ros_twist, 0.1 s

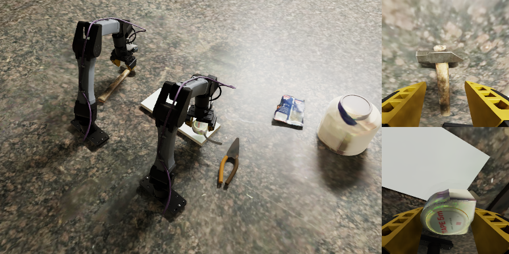R 311 -147 72, -4 -2 -100, 45 -90 0, 70. L 353 398 65, 2 0 -100, 26 -97 1, 64. Camera -401 -739 1172, 48 43 -77, 68 -74 0

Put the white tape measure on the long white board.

right_twist: {linear: {x: 0.000, y: 0.000, z: 0.000}, angular: {x: -0.02, y: -0.03, z: -0.02}}
right_gripper: {position: 0.030}
left_twist: {linear: {x: 0.000, y: 0.000, z: 0.000}, angular: {x: 0.00, y: 0.00, z: 0.00}}
left_gripper: {position: 0.064}
